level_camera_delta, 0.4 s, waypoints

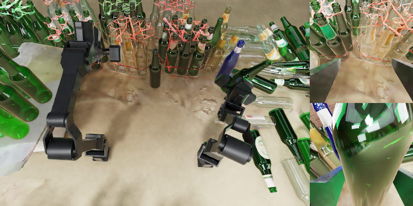R 394 702 500, 40 21 89, 83 34 -45, 62. L -208 572 540, 3 67 75, 100 0 -3, 85. Camera 853, 2 88 47, 100 -2 0

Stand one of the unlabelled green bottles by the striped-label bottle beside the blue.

R398537568490447467476 L500500500
